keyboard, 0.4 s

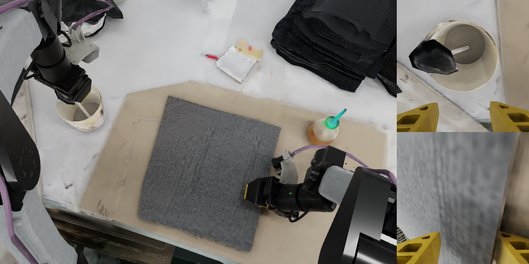R 137 746 151, -60 79 15, 77 61 -18, 45. L -288 605 364, -11 99 5, 88 12 -46, 45. Camera 777, 0 92 40, 100 0 0

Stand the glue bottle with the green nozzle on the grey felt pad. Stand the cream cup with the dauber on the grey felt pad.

R> d43 r20 s2 i4 l3 z13 L> x1
